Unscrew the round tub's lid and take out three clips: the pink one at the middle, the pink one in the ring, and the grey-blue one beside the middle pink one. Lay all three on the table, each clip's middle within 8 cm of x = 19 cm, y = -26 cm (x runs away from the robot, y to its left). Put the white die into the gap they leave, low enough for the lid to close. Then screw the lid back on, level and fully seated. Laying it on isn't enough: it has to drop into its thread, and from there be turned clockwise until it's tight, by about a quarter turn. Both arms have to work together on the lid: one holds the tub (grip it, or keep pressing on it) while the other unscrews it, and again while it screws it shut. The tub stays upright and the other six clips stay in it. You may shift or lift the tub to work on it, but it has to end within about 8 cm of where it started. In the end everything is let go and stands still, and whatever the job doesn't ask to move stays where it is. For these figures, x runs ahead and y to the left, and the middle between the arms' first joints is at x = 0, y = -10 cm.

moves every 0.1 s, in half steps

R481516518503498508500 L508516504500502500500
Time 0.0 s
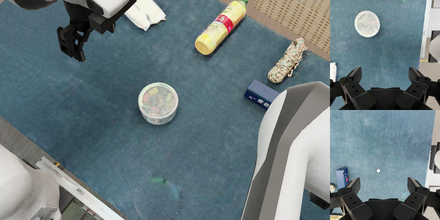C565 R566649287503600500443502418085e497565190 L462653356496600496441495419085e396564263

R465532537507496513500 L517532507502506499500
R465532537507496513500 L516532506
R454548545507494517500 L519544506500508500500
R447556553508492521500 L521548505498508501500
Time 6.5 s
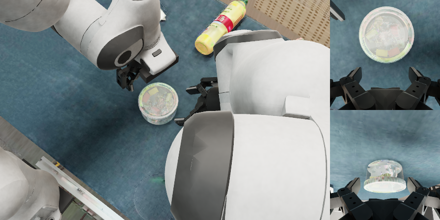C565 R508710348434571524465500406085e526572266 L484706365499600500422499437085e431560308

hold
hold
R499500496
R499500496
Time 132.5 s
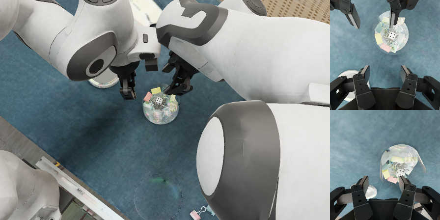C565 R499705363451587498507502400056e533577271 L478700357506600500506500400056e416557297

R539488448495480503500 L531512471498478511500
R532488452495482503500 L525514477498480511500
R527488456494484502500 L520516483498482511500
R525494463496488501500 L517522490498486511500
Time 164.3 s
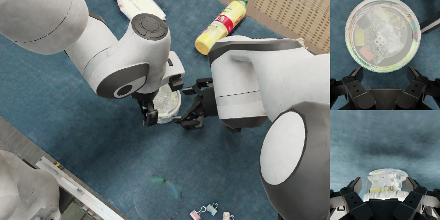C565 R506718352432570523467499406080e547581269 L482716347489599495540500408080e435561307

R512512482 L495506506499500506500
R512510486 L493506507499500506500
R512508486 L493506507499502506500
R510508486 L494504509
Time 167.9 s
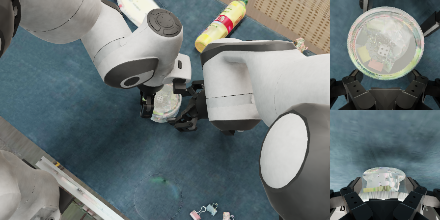C565 R503719351434571526464500407080e547581269 L483716355483599500500500400080e439563311

R477512506 L526508513500558490500
R477512506 L527508510499552488500
R477512506 L527508507499548488500
R477512506 L527508500500534490500
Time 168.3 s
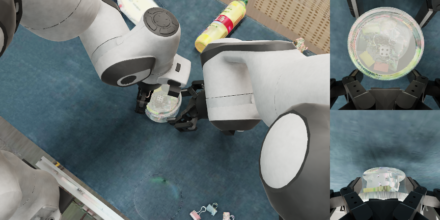C565 R503719351434571526464500407080e547581269 L484716358485599503476499403080e439563312

R477512506 L527508496499522491500
R477510506 L524508493500512493500
R477510506 L523508491500510493500
R477510506 L525508490500508493500
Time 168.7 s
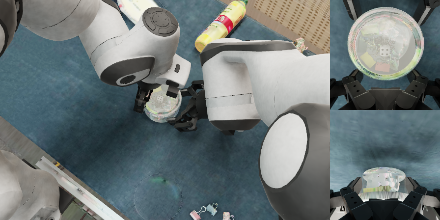C565 R503719351434571526464501407080e547581269 L484717358486599503472499404080e439563312

R477510506 L525508490500508493500
R477510506 L525508490500506493500
R477510506 L525508490500506493500
R474510509 L529508492499516491500
R471510511 L534510493497528490500
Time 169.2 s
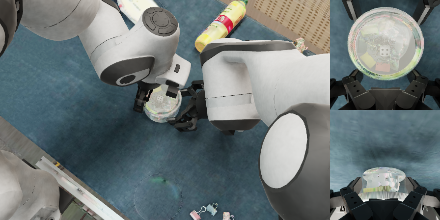C565 R503719351434571526464501407080e547581269 L484717358486599503469499405080e439563312

R468510513 L541510495496540488500
R464508516 L545512495496548488500
R466508517 L548514495495552486500
R465508520 L551516493495554486500
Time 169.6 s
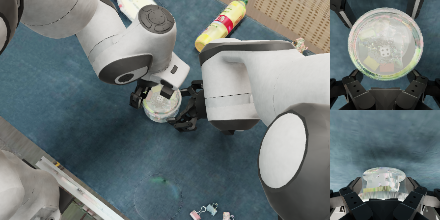C565 R503719351435571526464501407080e547581270 L485717361490599504449499414080e439564314

R467508519 L550516491492554486500
R468506520 L551516488492554486500
R469506522 L550516487491552487500
R472506523 L548518485491552487500
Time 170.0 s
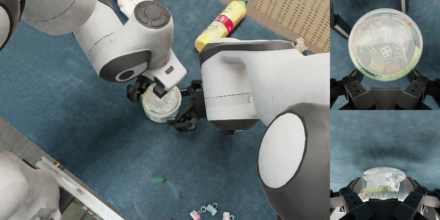C565 R503719351435571526464501407080e547581270 L487717363494600504428499430080e438564316

R472506523 L549516482490552490500
R475506523 L549516482490552490500
R476506525 L548516481491552491500
R476506525 L547516479493552493500
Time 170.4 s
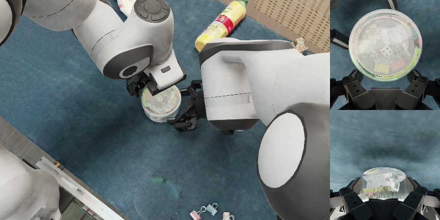C565 R503719351435571526464501407080e547581270 L490717365497600502413499451080e438565318

R479506525 L548516478494552495500
R480506527 L549516475494554495500
R480506527 L547516474495550496500
R480506527 L545516470495546496500
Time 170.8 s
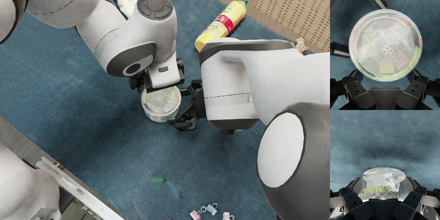C565 R503719352435571526464501407080e547581270 L492717366498600502404499472080e439566319

R480506527 L540514469496534498500
R478504528 L536514467496524498500
R477502526 L530514466496516498500
R475502527 L528514467496512498500
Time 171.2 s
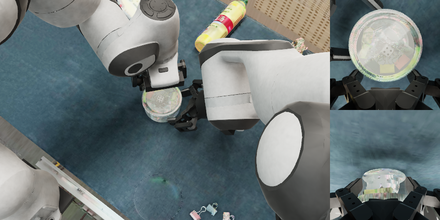C565 R503720351435572525464500407080e546582270 L494717366499600502402499480080e439566320

R475500527 L526514467496510498500
R475500527 L526514467496510498500
R475500527 L526514467496508498500
R475500527 L526514467496508498500
R496500515500496503505 L518510487494508499505
R517500503500496503505 L509504506494508499505
R536492492500496503505 L505490524496508498505
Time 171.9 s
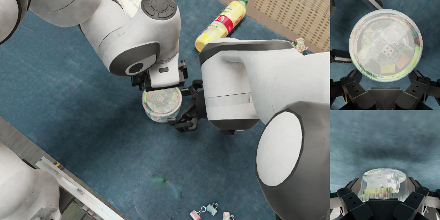C565 R503720351435571525464500407084e547581270 L494717366498600502402499482085e439566320

R554484479 L496476542496506498500
R561446476 L493440545496504498500
R562406473 L494406536
R551386471 L499386523
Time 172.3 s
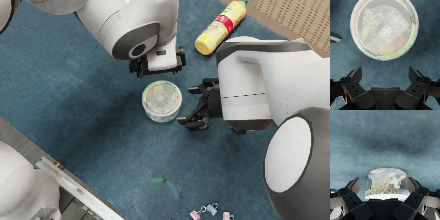C565 R510714351433569527464501407085e547578266 L492711374498600500401498483085e436565319

R541378468 L501376512
R526412467495498496500 L500406497
R516448467492498496500 L501440487
R510480469493498497500 L502474482498502494500
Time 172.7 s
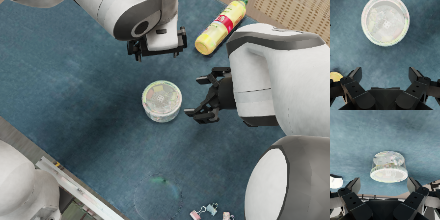C565 R514701350434570528464503407085e541570257 L493698377498600502401498484085e432561311

R506498474492496499500 L500494480497502495500
R507504478493496500500 L499500478495502496500
R507502483493498500500 L500500480497502495500
R509498489 L500498486
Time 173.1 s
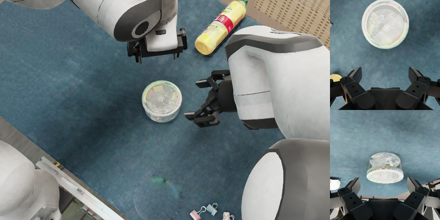C565 R514702348434570525465501406085e540569256 L493698375498600500401498484085e431561310

R508498494 L499496491
R505496497 L499492498
R502496499 L500492500
R500494500 L501492502
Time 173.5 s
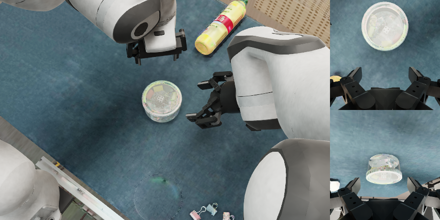C565 R515702347433571524465499406085e540569256 L492698375500600500401500484085e431561310

R498496501
R498496501
hold
hold
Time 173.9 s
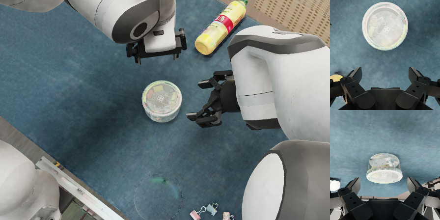C565 R515701347434571525465500406085e540569256 L492697375500600501401500484085e431560309

hold
hold
hold
hold
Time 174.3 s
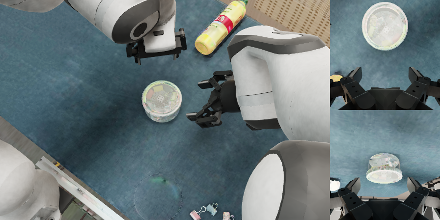C565 R515701347434571524465500406085e540569256 L492697375500600501401500484085e431560309

hold
hold
hold
hold
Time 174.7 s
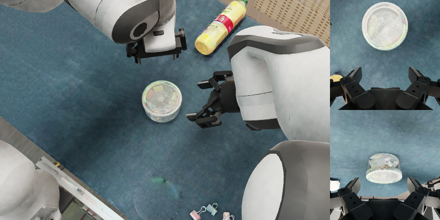C565 R515701347434571524465500406085e540569256 L492697375500600501401500484085e431560309

hold
hold
hold
hold
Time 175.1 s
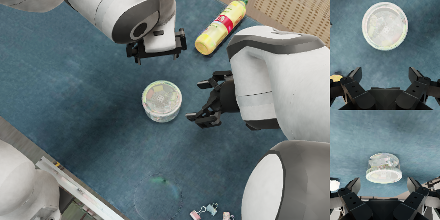C565 R514701347434571524465500406085e540569256 L492697375500600501401500484085e431560309

done
